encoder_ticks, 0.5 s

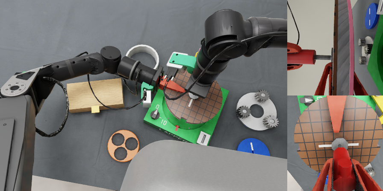R joints 44 166 -71 2 -92 25, 385 -42 231, 1 -3 -100, 95 -33 2, 22. L joints -10 156 -106 -79 56 -156, 397 -4 159, -30 -95 0, 0 0 -100, 12. Camera 160 73 787, 31 4 -95, 13 -99 0
2552,3937,1245,2073,1002,2337,22,1932,3827,845,1151,2690,274,12

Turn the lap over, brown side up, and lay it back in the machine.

2549,3935,1247,2073,1003,2340,10,1930,3827,846,1153,2688,272,34
